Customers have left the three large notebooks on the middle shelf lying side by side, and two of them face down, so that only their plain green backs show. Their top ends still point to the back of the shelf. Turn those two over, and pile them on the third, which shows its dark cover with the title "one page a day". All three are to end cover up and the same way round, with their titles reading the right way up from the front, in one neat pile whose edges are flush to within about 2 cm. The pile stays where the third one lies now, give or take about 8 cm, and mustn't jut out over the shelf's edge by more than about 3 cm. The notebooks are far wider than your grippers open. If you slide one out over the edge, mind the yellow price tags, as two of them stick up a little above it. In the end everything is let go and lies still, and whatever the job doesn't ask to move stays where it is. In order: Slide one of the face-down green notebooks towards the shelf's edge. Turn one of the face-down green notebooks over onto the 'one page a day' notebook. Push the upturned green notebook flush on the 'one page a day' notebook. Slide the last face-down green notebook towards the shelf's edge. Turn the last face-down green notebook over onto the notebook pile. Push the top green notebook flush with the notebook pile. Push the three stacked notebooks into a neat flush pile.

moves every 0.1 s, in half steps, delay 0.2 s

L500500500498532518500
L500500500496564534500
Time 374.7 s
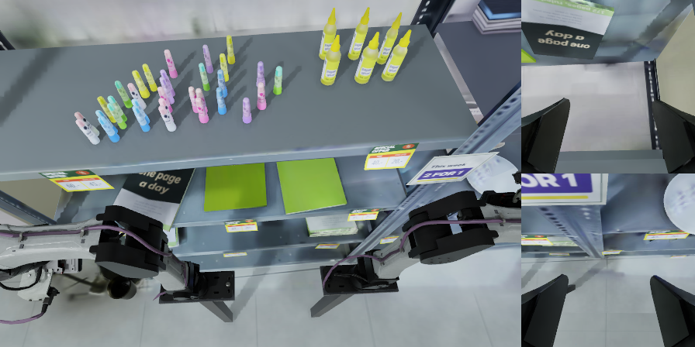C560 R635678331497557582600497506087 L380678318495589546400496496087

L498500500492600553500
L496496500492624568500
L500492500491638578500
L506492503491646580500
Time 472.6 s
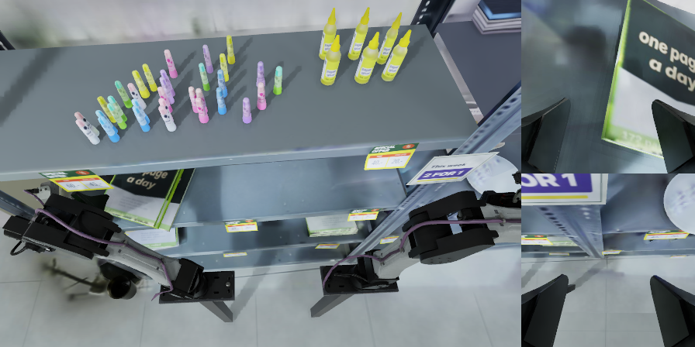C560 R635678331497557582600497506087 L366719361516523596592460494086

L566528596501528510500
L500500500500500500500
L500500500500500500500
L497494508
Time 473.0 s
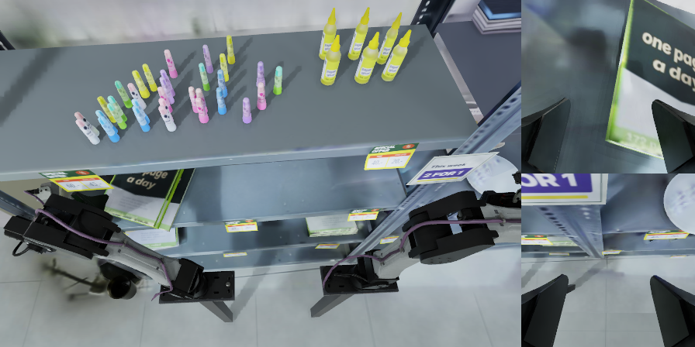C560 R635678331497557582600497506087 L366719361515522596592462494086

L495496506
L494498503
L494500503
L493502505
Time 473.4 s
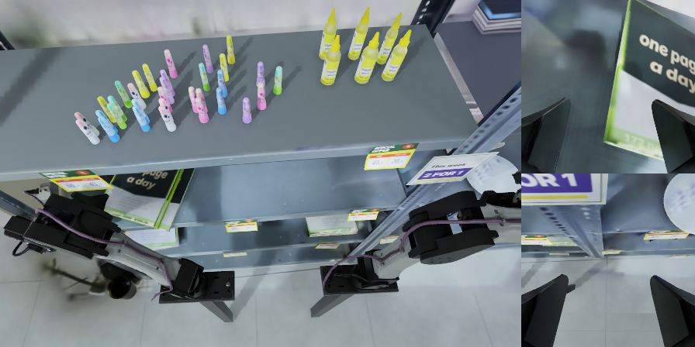C560 R635678331497557582600497506087 L366719361516521597592461493086

L493504505
L494504503
L493504505
L493504505
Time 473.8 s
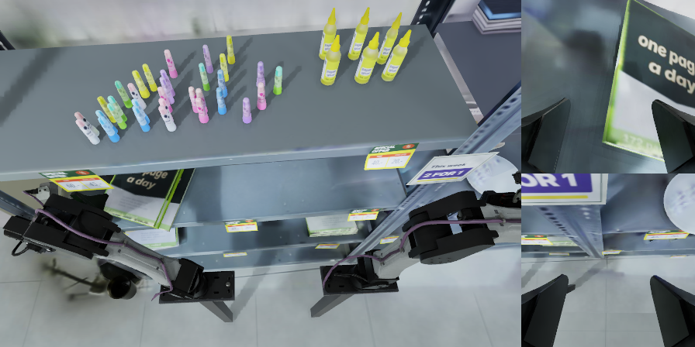C560 R635678331497557582600497506087 L366718361516521596591460493086

L496506504
L496508504
L498508504
L498508504
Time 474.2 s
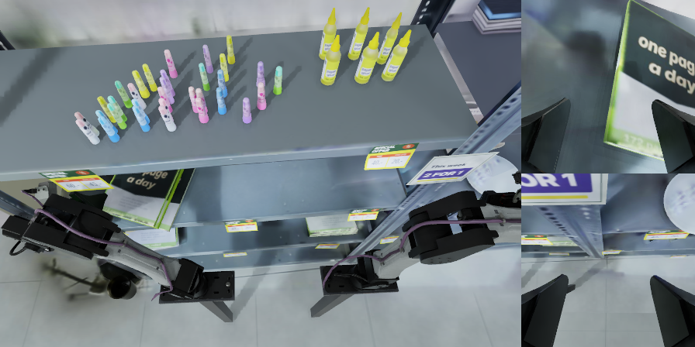C560 R635678331497557582600497506087 L366718361516521596592461493086

L500508504
L500506504
L500504504
L502504504
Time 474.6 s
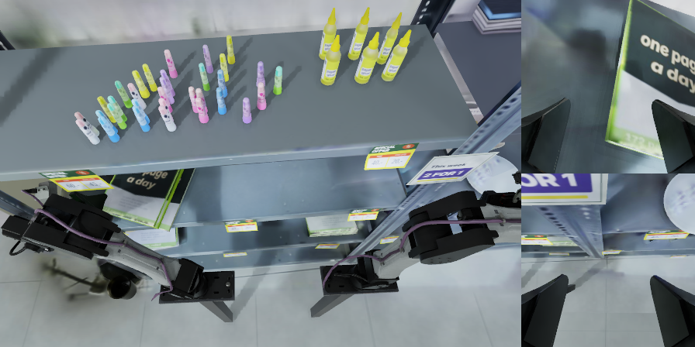C560 R635678331497557582600497506087 L365718361516522596592461494086

L502504504
L504504504
L504504504
L502498502498492502500
L502492498495480506500
L502486498493472507500
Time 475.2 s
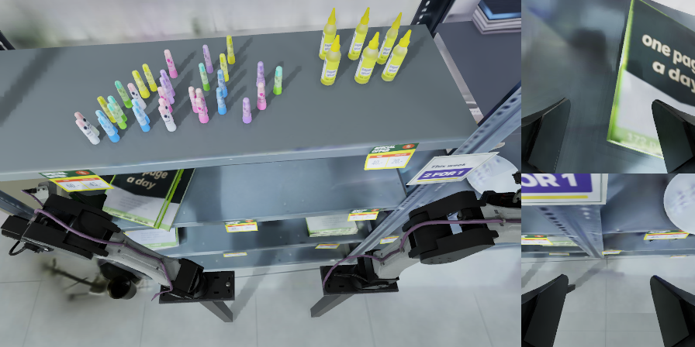C560 R635678331497557582600497506087 L365718361515522596592461495086

L504468496493468509500
L497454506492470513500
L499454512492474515500
L506464521492480513500
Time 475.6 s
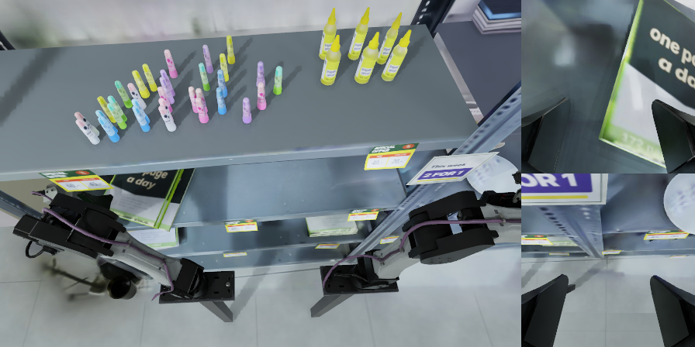C560 R635678331497557582600497506087 L368722361508527596591459504086

L504476517491482511500
L503490506491484505500
L504498504492488503500
L504502502496492504500
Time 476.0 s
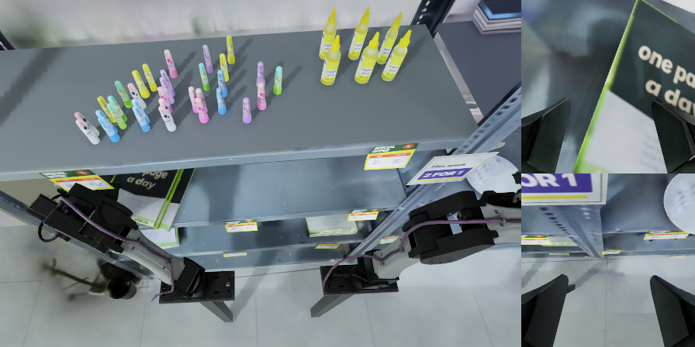C560 R635678331497557582600497506087 L373719371504532595594466507086

L500504500498494502500
L493504491498494502500
L490510485498494500500
L486514482498494500500
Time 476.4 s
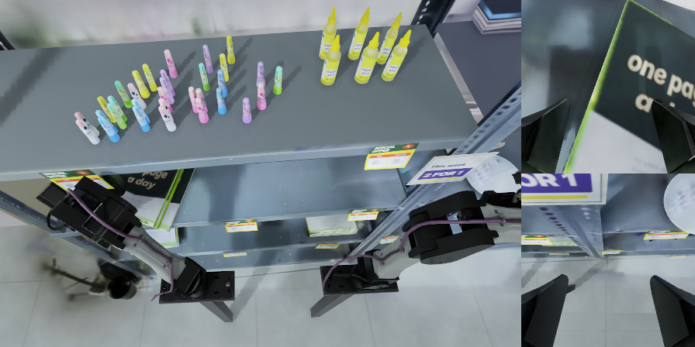C560 R635678331497557582600497506087 L377720377507534594594467505086

L484516482498494500500
L480514482
L478512481500494502500
L476512481500496502500
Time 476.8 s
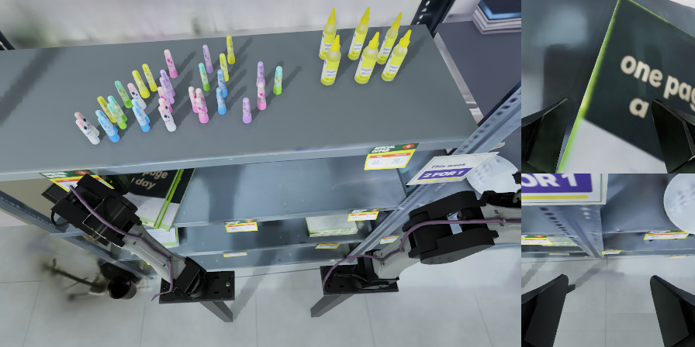C560 R635678331497557582600497506087 L380722379511535593594466502086

L476514479
L478510477
L481506474500494500500
L479504471500494500500
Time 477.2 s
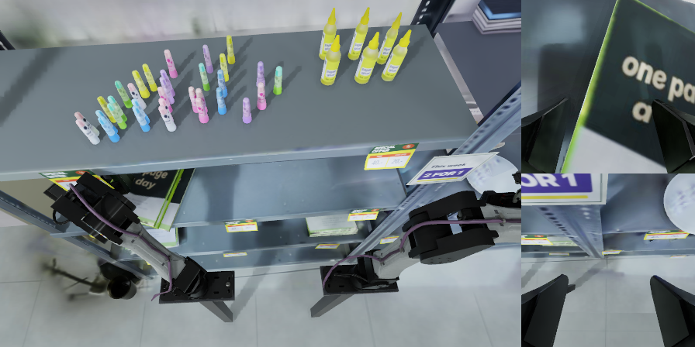C560 R635678331497557582600497506087 L380724381512536593594467500086

L479504471500492500500
L479504470500492498500
L481504470498492498500
L485504472498494498500
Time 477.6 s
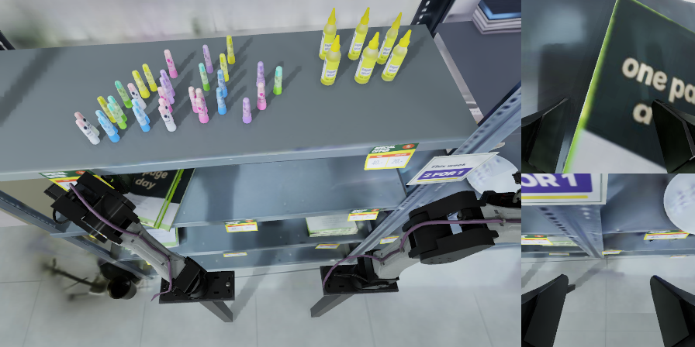C560 R635678331497557582600497506087 L380724381513535593595468499086

L489506475498494498500
L494506481
L503506488
L509506495
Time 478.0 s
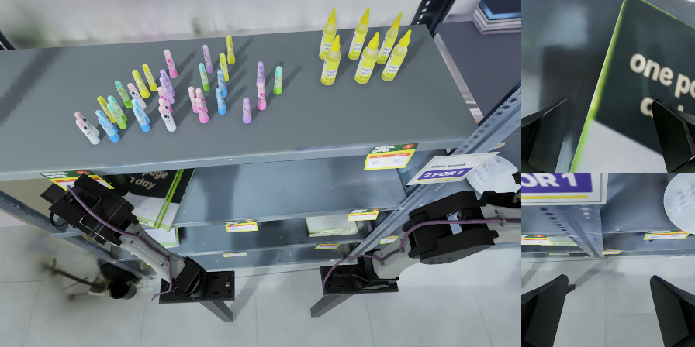C560 R635678331497557582600497506087 L377724379510535593595469501086

L511506495
L511506495
L509506495
L506506497
L502504496
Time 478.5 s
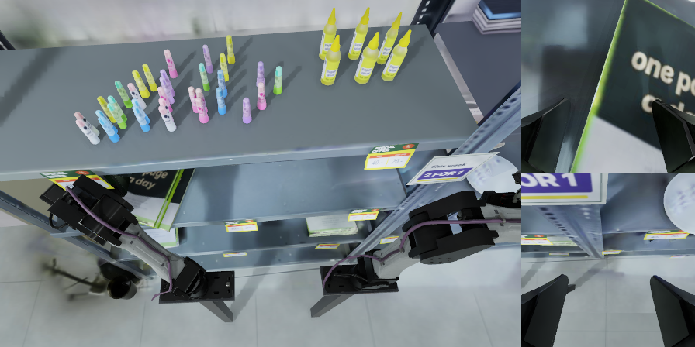C560 R635678331497557582600497506087 L377724378510535593595468501086

L502504498
L502504498
L508496497498500496500
L515490496497500492500
L523488494497502490500
L529484495499504490500
L528482499501506492500
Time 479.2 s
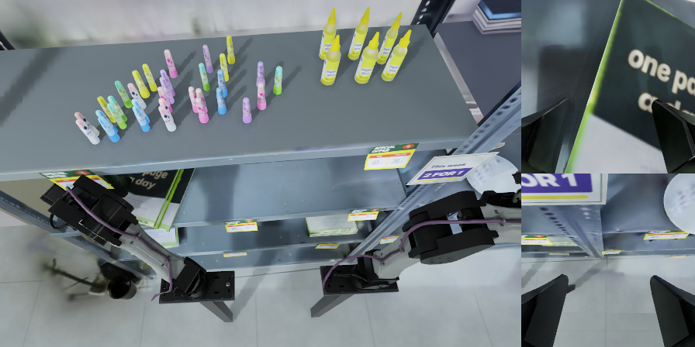C560 R635678331497557582600497506087 L378724378511535593594466501086

L530482501503506494500
L534482502503506494500
L540482502503506494500
L542480507503506494500
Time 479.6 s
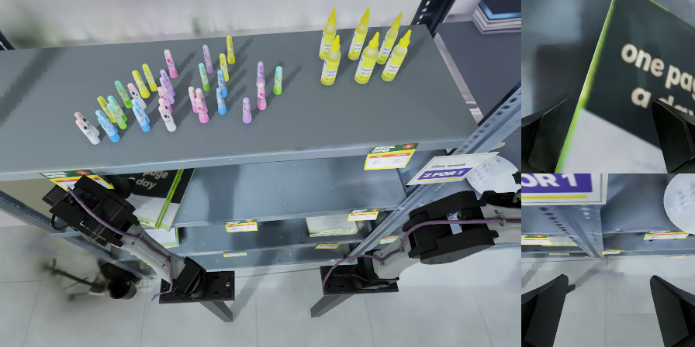C560 R635678331497557582600497506087 L381724376513536593593464501087

L541480511503506494500
L539480512503506494500
L539480514505506494500
L537482514505506494500
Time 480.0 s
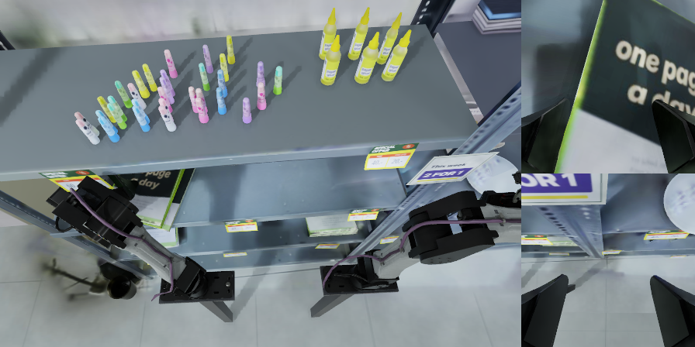C560 R635678331497557582600497506087 L384724375513536592593464501087

L539482514505508492500
L539482514503508492500
L537482514503508492500
L535482514503508492500
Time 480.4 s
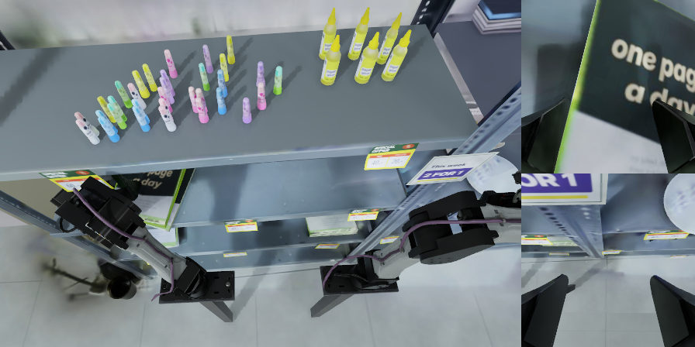C560 R635678331497557582600497506087 L387724375513536592593464501088

L530482515505508492500
L528482515505508492500
L526482515505508492500
L526480515505508492500
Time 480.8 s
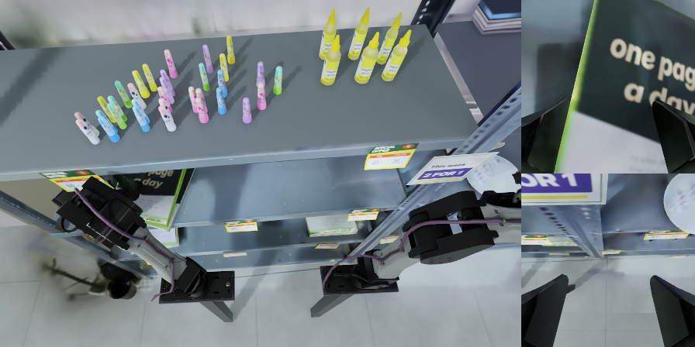C560 R635678331497557582600497506087 L388724374513537592593464501088

L525482515505508492500
L519482510505506492500
L513484508505506494500
L511484505505506494500
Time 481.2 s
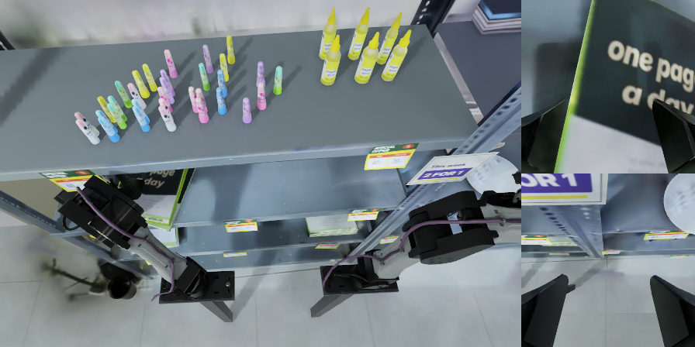C560 R635678331497557582600497506087 L389724376514537592593463500088

L509486505504504496500
L509486505504506496500
L509486505504506496500
L508488503504504498500
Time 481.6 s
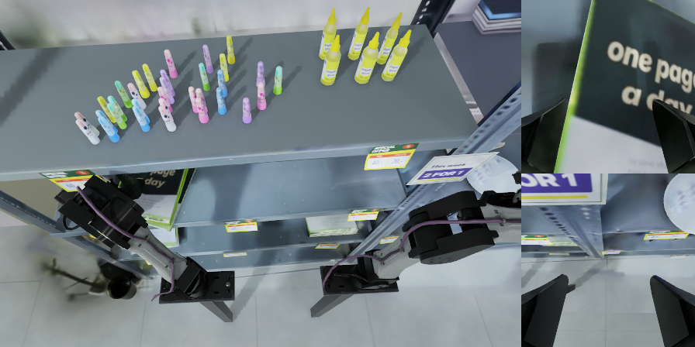C560 R635678331497557582600497506087 L390724376515537592593462500088

L504490502
L500492502
L498494502
L496494502
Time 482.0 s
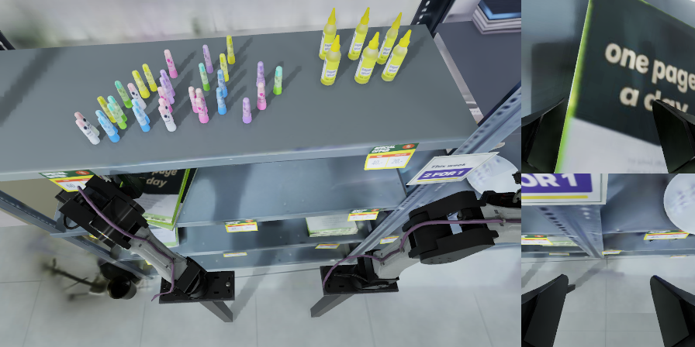C560 R635678331497557582600497506087 L391723376517535592592460499088

L496494502
L494496501
L494496501
L494496501
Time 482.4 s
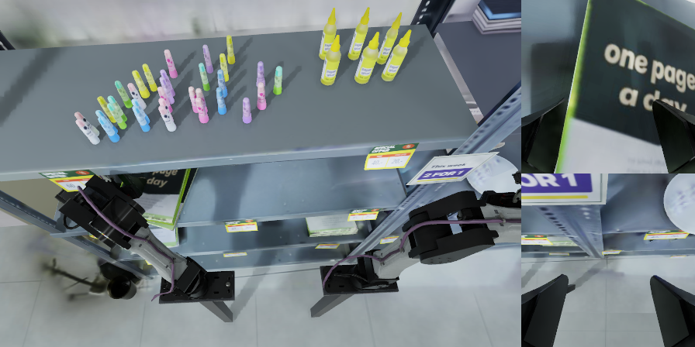C560 R635678331497557582600497506087 L392723376518535592591460498088

L494496501
R472512499499500506500 L496498502
R446526496497502512500 L496498502
R420536495496502516500 L496498502
R436524495495502509500 L496498502
R438522493493504507500 L496500500
R434530493493504511500 L494502499
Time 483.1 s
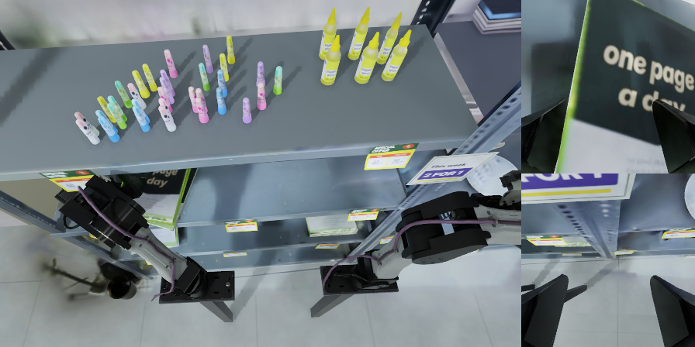C560 R627682331493556582600504506087 L392722376518534592591460497088

R420540491490504515500 L494502499
R443530492491504511500 L496502500
R443532492491504511500 L496502500
R436536493490502513500 L496502500
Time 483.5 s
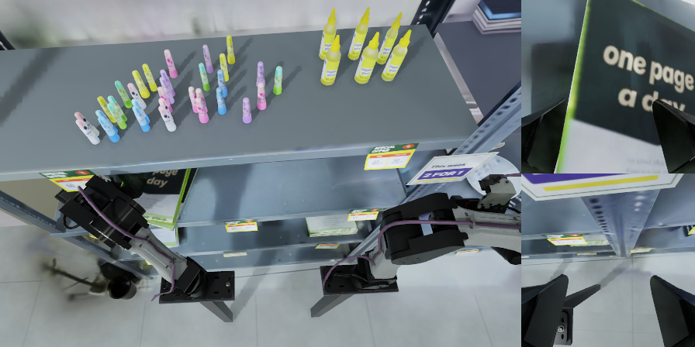C560 R616686330490557582599511504087 L392722376518534592591460497088

R420544491490502515500 L496502500
R440532493491502511500 L496502500
R438532495491500511500 L496502500
R432536496490500513500 L496502500
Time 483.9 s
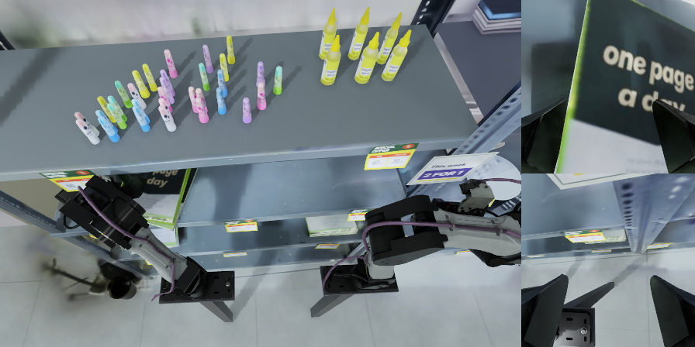C560 R605691330487558580598518503087 L392722376518534592591460497088

R416544495490498517500 L496502500
R436534495490500513500 L496502500
R436534495490498513500 L496502500
R428536496490494517500 L496502500
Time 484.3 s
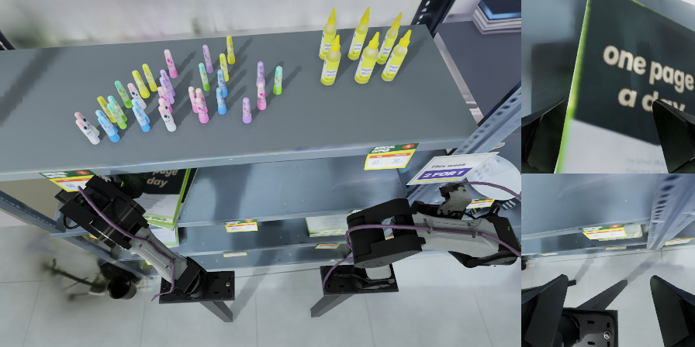C560 R595696330483559579597524502087 L392722376518534592591460497088

R412542494488492519500 L496500500
R432532494488494515500
R428530494488490515500
R420530493488486517500
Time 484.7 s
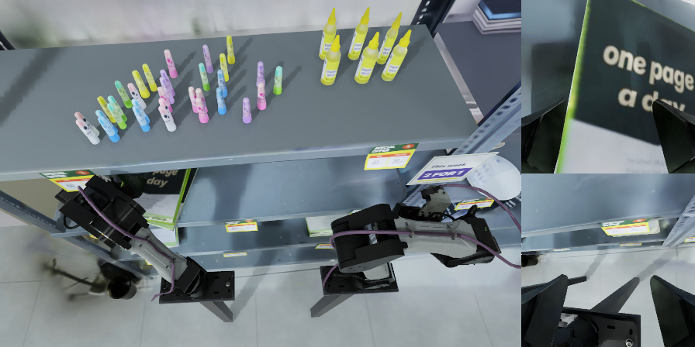C560 R585701330478560577595530505087 L392722376518534592591460497088

R406534494488482521500
R400528491486476521500
R400522491486472521500
R419516491486476519500
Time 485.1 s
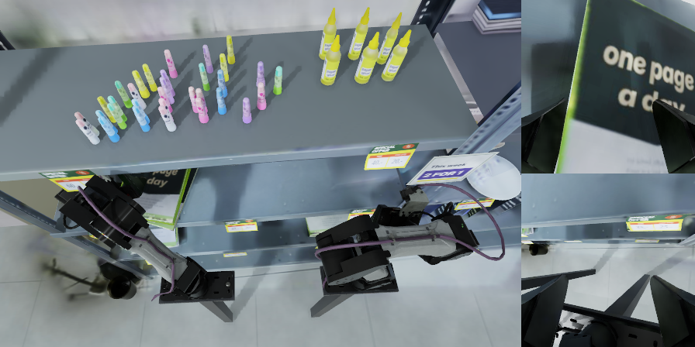C560 R573705330467561572593534513087 L392722376518534592591460497088

R423512489486474517500
R424508492488468515500
R423508489492462515500
R424506492494462515500
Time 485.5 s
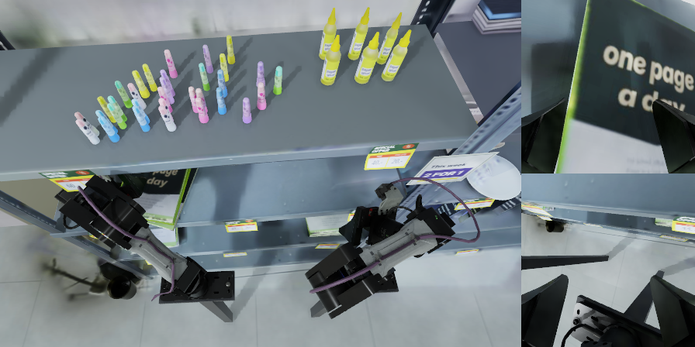C560 R561706329453562563588540527087 L392722376518534592591460497088

R432508494498464516500
R434510499500462514500
R439518505502462516500
R438522513504462515500
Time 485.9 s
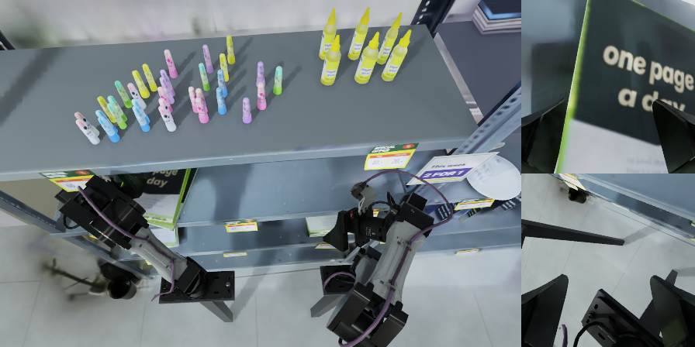C560 R546708325432561541572547551087 L392722376518534592591460497088

R435528527506462515500
R430530536511462513500
R424526550517468512500
R419520561523472511500
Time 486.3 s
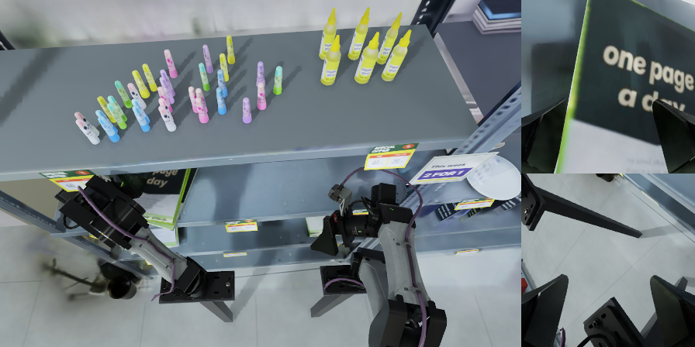C560 R535712323420557519553552567087 L392722376518534592591460497088

R424510566525480509500
R422504570529488507500
R418502571534492504500
R412500569536492504500
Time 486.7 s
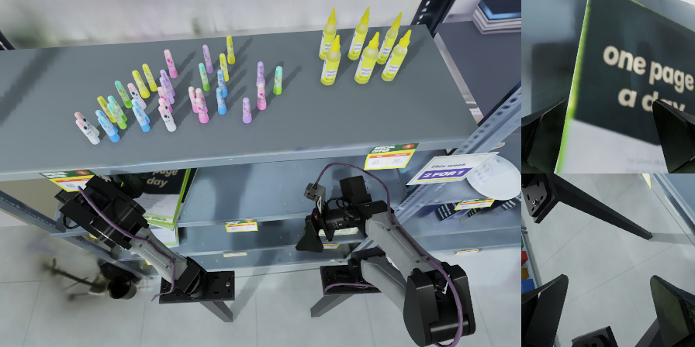C560 R523717325415553502535553577087 L392722376518534592592460497088

R435496563530500503500
R430488569534504506500
R420478572538506506500
R402474570540502506500
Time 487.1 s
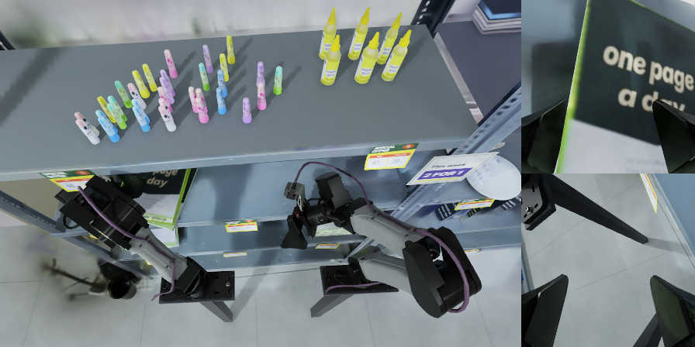C560 R513720329416554498528547584087 L392722376518534592592460497088

R418468571537506508500
R413460575539510512500
R405460574541512513500
R392462568541510513500
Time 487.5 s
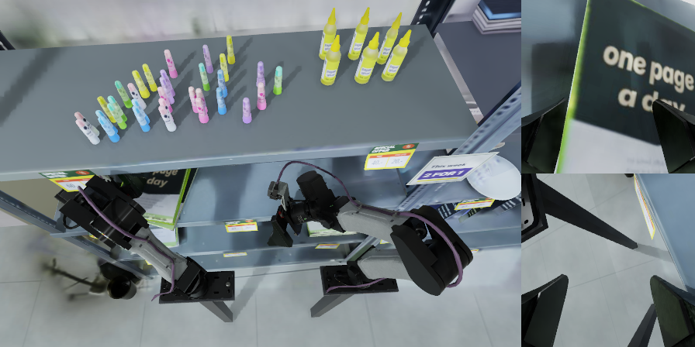C560 R503721331417556499525539589087 L392722376518534592592460497088

R410460564537510514500
R408456568536514516500
R402454568538514516500
R386454564540514517500
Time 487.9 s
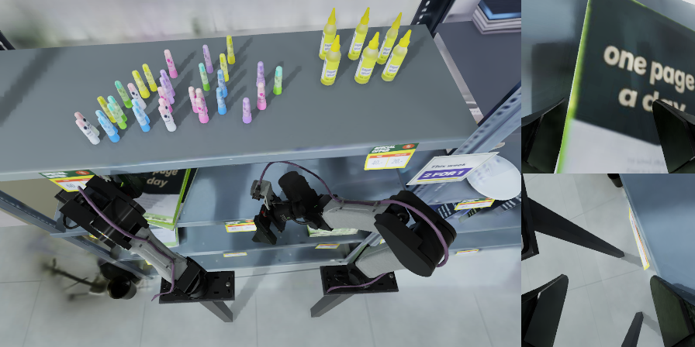C560 R492721335417556503524529593087 L392722376518535592592460498088

R407454558536514518500
R407454558536516520500
R401454559536516520500
R385454558538514522500
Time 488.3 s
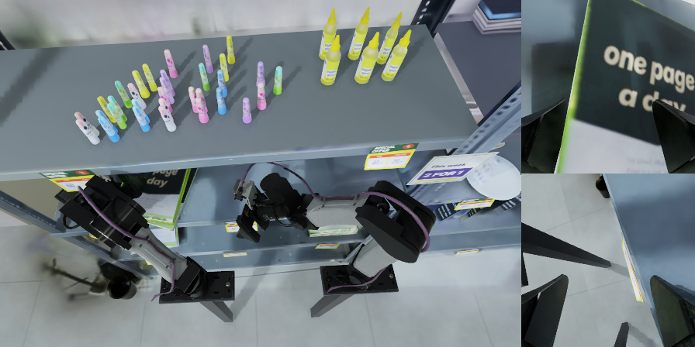C560 R480720338417555510524519595087 L392722376518535592592460498088

R405452554532514522500
R407456554531514526500
R403462556531512528500
R392468552531510530500
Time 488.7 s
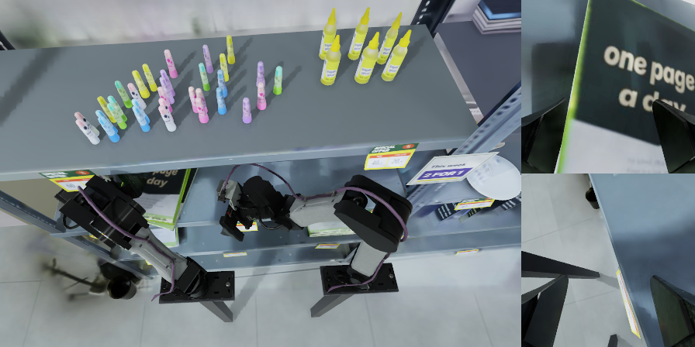C560 R470721340416553514524511597087 L392722376518535592592460498088

R390476550528506533500
R392474550526504537500
R404470550524504537500
R415468543522504535500
